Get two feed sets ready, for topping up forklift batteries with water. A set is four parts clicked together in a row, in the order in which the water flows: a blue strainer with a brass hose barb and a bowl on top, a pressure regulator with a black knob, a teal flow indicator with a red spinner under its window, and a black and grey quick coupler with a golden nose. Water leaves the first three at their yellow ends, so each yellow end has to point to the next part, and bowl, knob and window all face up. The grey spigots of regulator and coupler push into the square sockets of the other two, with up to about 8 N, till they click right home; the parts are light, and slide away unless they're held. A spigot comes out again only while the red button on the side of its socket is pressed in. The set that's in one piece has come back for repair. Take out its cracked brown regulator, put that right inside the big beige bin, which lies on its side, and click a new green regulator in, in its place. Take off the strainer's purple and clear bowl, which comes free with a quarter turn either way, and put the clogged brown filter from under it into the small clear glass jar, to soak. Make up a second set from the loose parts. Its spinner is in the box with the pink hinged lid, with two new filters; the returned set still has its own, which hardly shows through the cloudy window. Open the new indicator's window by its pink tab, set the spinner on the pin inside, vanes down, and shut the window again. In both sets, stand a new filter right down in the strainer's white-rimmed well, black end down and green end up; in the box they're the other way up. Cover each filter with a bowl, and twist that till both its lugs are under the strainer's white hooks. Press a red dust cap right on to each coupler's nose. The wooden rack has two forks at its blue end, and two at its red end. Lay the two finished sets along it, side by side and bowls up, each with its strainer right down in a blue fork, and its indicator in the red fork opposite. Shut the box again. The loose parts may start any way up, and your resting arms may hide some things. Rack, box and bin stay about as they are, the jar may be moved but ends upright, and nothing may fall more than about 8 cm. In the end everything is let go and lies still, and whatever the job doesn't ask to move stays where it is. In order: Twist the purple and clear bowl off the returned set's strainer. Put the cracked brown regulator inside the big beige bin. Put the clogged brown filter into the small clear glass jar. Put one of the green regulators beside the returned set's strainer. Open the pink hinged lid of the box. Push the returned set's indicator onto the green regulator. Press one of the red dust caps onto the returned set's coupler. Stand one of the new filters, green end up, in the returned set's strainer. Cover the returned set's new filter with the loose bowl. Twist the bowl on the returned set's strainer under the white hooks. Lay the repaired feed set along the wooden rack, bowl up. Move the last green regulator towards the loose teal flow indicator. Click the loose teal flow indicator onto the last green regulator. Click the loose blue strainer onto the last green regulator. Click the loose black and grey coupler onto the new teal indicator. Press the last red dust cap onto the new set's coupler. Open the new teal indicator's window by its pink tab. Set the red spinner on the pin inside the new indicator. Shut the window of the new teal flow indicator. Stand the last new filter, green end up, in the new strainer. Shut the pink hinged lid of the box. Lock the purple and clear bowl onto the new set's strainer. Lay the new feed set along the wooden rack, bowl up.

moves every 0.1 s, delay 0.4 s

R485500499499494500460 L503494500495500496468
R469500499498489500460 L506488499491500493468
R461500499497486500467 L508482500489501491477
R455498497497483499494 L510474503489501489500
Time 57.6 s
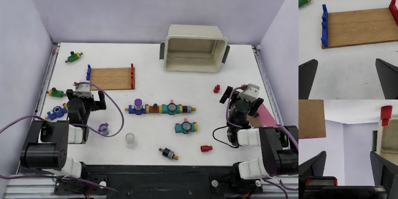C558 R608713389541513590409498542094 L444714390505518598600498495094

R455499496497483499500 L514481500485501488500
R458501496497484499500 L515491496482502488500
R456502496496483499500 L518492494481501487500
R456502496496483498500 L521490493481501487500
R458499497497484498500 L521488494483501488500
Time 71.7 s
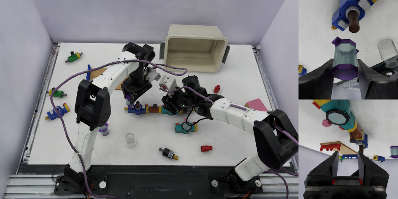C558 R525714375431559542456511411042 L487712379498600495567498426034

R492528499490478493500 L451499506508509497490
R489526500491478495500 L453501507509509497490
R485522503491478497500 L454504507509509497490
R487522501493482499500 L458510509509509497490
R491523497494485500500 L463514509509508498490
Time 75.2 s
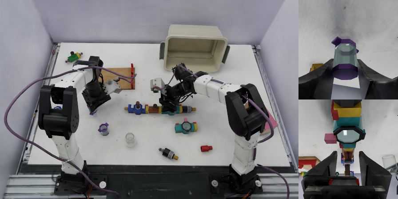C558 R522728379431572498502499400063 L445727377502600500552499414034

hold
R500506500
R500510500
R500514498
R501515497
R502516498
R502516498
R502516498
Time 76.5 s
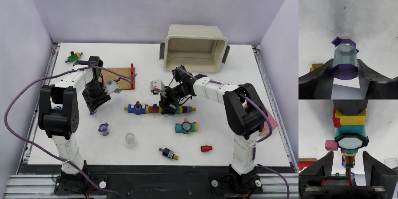C558 R521732379430571499502501400063 L445727377502600500552499414034

R502508497
R502507497
R502505497
R501502499
hold
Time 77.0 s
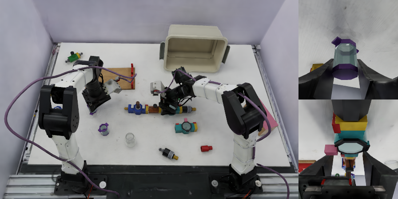C558 R521734379430571499502501400063 L445727377502600500552499414034

hold
L500503500
L500506500
L500509500
L500511499
L500512499
L500514497
L500515496
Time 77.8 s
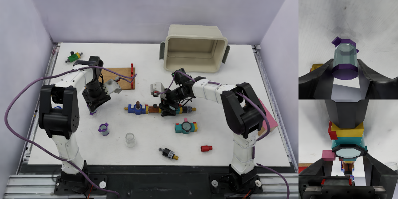C558 R522736379431572499502500400063 L445728377501600500552499414034

L500517494
L500516495
L500516494
L500513495
L500510494
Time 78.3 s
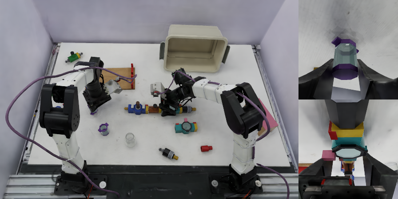C558 R522736379431572499502500400063 L445730378502600501552500414034

L500508495
L500507494
L500507493
L499507493
L500506494
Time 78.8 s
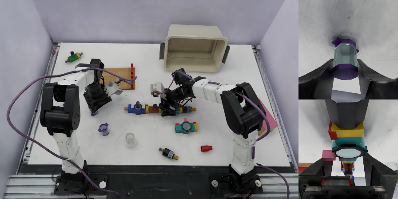C558 R522736379431572499502500400063 L445733378502600501552500414034

L500503497
L500500500
hold
L500499500
L500498500
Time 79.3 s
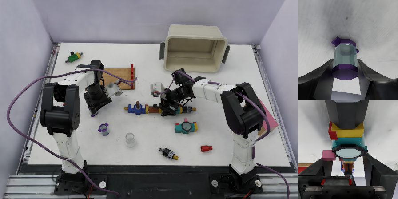C558 R522736379431572499502500400063 L445734377502600501552500414034

hold
R500500500500499500460 L500498500500500500521
R500500500500499500460 L500498500500500500521
R500500500500499500460 L500498500500500500520
R500500500500500500470
R500500500500500500470
R500500500500499500471
hold
R506500500 L501489501
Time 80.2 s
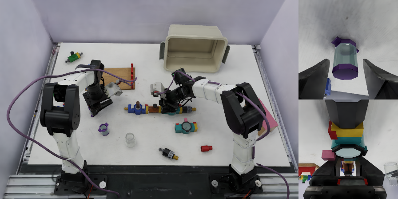C558 R522735379431572499502500400031 L445734377501600501552500414054

R510500500 L501480501
R511500500 L501479501
R513500498 L501477501
R515500498 L500477499
R517500497 L500475500
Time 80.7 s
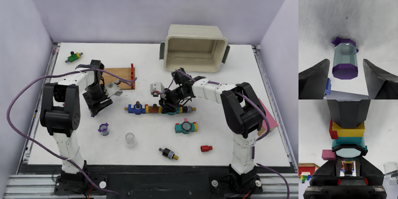C558 R522735379431572498503500400030 L445733377501600500552499414054

R517500497 L501475501
R515500496 L501478501
R516500495 L501482500
R518500495 L500485499
R520500495 L501487500503500500500
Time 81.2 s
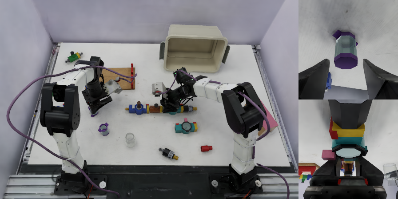C558 R523735379430572498504501400030 L445729378501600499552498414054

R522500495 L501487502504500500500
R520500494 L501487502504500499500
R517500494499502498490 L501487502504500499500
R514500493499502498490 L501489502503500499500
R513500493499502498490 L501493502
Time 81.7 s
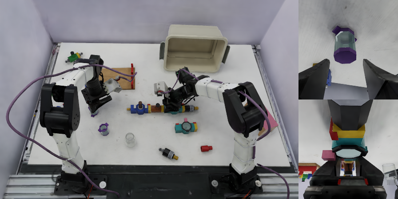C558 R525735380429571497504501400030 L445727377501600498552498415054

R512500494499502498490 L501498501
R512500494499502498490
R510500495499502498490 L501502499
R507499497 L501503500
R504499499 L501503500
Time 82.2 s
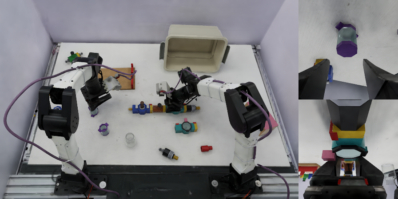C558 R527735380429571498504501400030 L445723378501600502552501414054

L501502500
L501502500
L501502500
L501502500
L501502500
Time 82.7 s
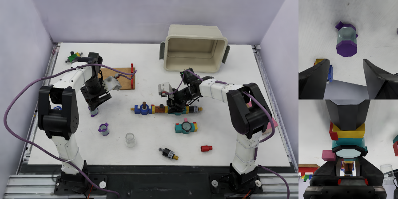C558 R529735379430571498503500400030 L445723378501600501552501414054

L501502500
L500502500
L500502500
L500502500
hold
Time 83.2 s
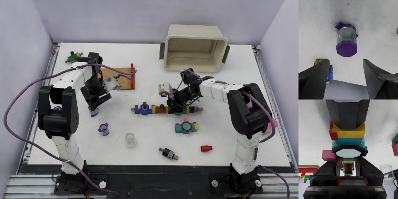C558 R530735378430572498503500400030 L445723378502600501552500414054

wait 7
L513492501502504494500
L526484502504508488500
L540479503506512483500
L549475504508514480500
L540477503508512484500
L544478503509513483500
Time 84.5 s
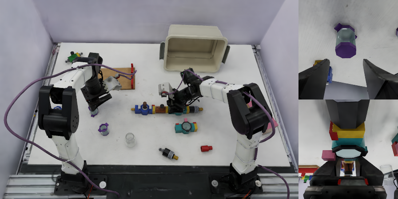C558 R530735378430572498503500400030 L446723378504600501551499414054

L546480503509513481500
L538483502508511485500
L544484503509513483500
L547486504510514481500
L554488503510516478500
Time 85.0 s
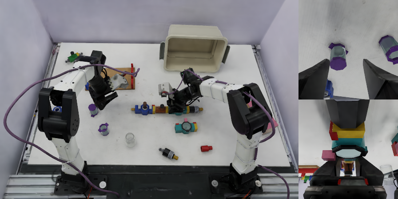C558 R530735378431572498503500400030 L458720378522597503542493409054

L559490502510518477500
L560492501510518476500
L558494501510518476500
L544495500509514481500
L540498500508513483500
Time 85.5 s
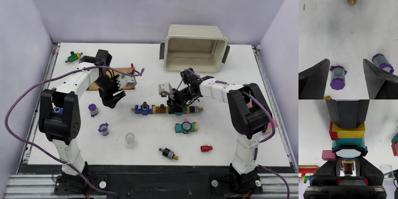C558 R530735378431572498503500400030 L472717379541591504528492404054

L536500500508512484500
L536502500507512484500
L531502499506511487500
L525506499505509489500
L520509498503507492500
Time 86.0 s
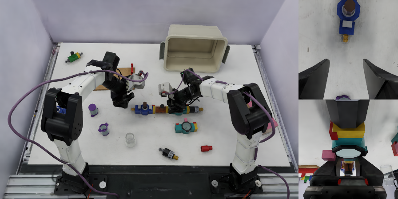C558 R530735378431572498503500400030 L486717379559581503512495401054

L516512496502506493500
L515512496502506494500
L515511496502506494500
L515510496502505495500
L515510496502505495500
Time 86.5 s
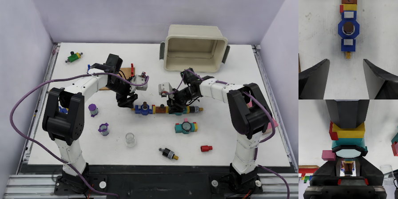C558 R530735378431572498503500400030 L493719380568574502504499400054

L513508495502505496500
L511505495501504496500
L510503495501504496500
L510502495501504496500
L509503494501504497500
